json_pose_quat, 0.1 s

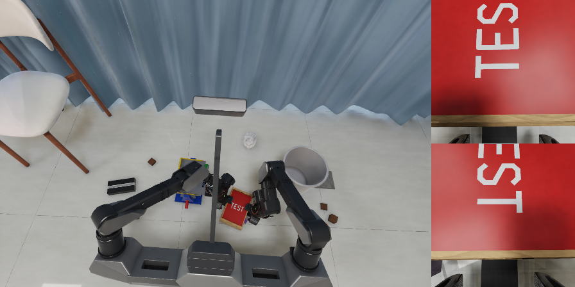R 150 -213 35, 8 22 -97, 94 -33 0, 56. L 204 -57 36, -8 -19 -98, -94 35 1, 56. Camera -122 -13 1284, 49 1 -87, 6 -100 2
{"right": {"position": [0.150, -0.213, 0.035], "rotation": [0.068, -0.810, -0.574, -0.097], "gripper": 0.056}, "left": {"position": [0.204, -0.057, 0.036], "rotation": [0.088, 0.568, -0.816, 0.057], "gripper": 0.056}}

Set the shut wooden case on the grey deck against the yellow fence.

{"right": {"gripper": 0.055}, "left": {"gripper": 0.055}}
